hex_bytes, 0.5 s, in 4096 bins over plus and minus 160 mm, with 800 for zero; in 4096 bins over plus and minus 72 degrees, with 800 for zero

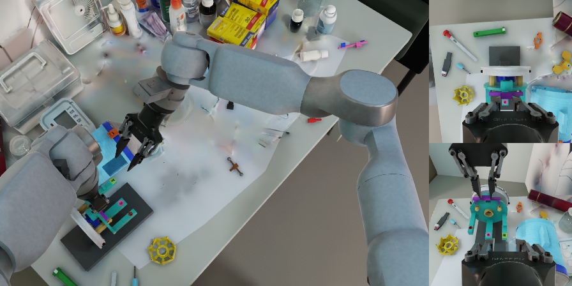R -202 1110 372, -51 72 -48, -69 0 73, 40. L -248 1090 268, -2 100 -1, -68 0 73, 22. Camera 1280, 0 94 35, 100 0 0

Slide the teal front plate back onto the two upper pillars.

7FC8027FC8008008009AB80580D83F800800800FFF
